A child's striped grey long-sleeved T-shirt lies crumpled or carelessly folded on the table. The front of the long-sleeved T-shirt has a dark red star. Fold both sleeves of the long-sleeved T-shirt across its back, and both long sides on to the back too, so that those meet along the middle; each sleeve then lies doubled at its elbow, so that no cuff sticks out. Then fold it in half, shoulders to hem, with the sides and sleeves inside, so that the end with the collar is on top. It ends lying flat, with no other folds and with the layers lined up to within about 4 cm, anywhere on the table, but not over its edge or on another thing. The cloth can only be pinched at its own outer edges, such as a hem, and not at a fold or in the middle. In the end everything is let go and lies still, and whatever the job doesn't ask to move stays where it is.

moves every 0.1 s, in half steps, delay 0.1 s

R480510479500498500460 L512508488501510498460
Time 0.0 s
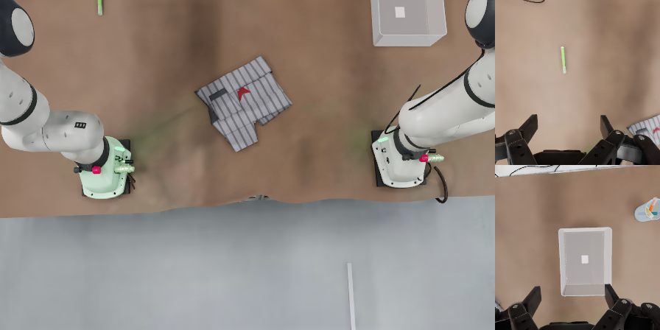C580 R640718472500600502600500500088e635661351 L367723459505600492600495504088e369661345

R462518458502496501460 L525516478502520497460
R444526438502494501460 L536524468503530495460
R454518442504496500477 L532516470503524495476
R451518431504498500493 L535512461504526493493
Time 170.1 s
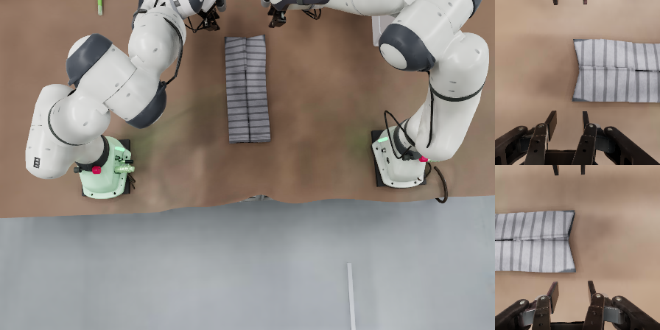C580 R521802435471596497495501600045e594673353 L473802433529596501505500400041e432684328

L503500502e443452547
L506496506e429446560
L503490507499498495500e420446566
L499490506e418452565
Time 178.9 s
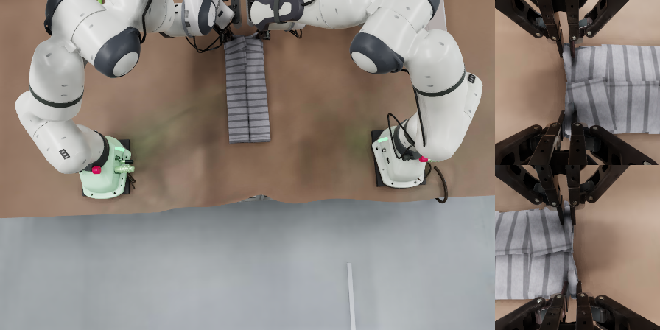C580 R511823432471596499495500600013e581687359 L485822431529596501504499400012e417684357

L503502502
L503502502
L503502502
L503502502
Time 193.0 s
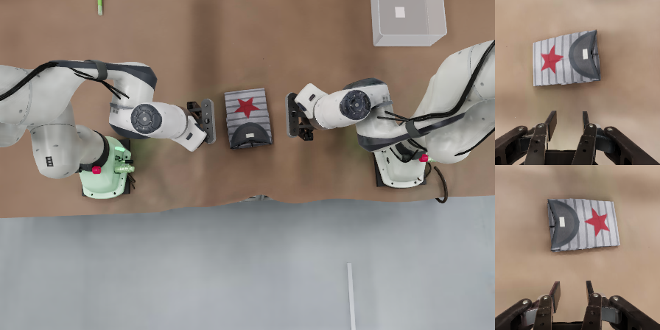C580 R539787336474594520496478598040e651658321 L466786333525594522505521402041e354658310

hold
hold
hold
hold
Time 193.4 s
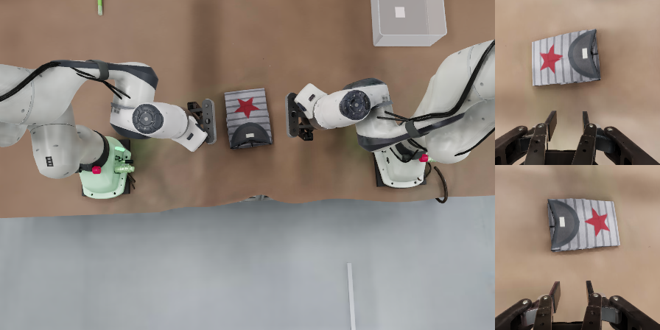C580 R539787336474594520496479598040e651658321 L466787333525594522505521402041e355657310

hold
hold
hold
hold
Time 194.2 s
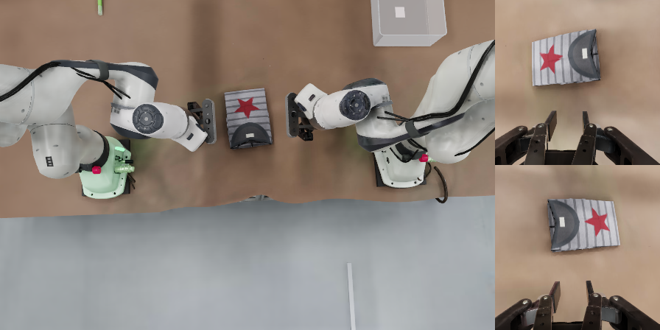C580 R539787336474594520496479598040e651658321 L466787333525594522505521402041e355657310

hold
hold
hold
hold
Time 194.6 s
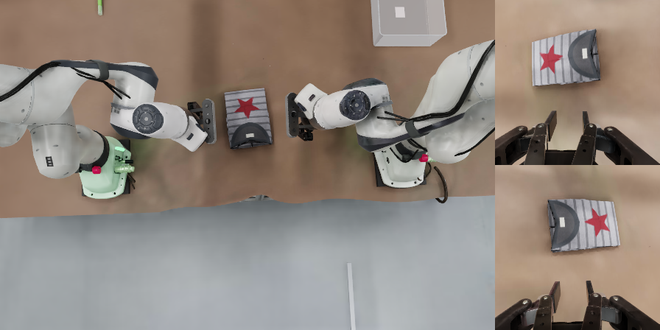C580 R539787336474594520496479598040e651658321 L466787333525594522505521402041e355657310

done
